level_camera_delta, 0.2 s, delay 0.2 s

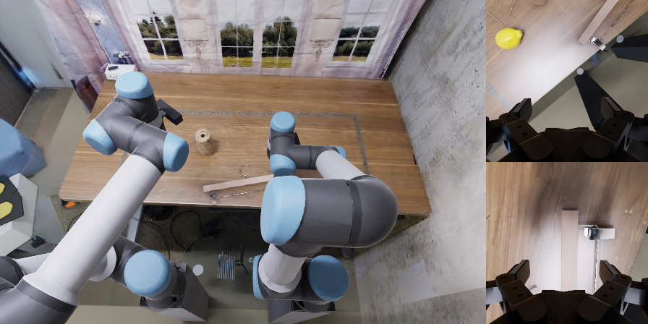R 134 997 576, 0 100 1, 18 1 -98, 85. L -243 775 491, 1 100 -2, 75 -2 -66, 85. Camera 1080, 1 86 52, 100 -1 0

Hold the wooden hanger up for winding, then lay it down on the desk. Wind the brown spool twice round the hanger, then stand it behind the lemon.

R499504496499500500500 L500500500
